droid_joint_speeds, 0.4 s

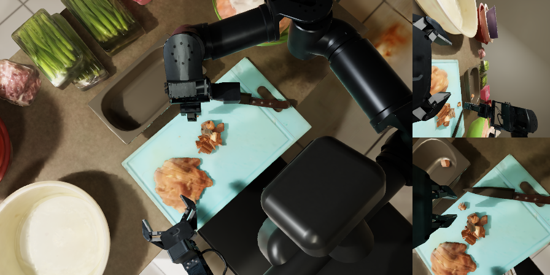R joints -80 -15 91 -74 43 -78 55, 404 -20 79, 0 1 -100, -75 66 0, 42. L joints 70 12 6 -151 9 4 -2, 260 222 139, 96 -16 -24, -17 -99 -1, 107. Camera 206 108 1012, 11 -11 -99, -68 -73 0

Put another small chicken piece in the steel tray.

[0.14, 0.04, -0.03, 0.06, 0.34, 0.01, -0.20, 0.59, 0.00, 0.00, 0.00, 0.00, 0.00, 0.00, 0.00, 0.00]
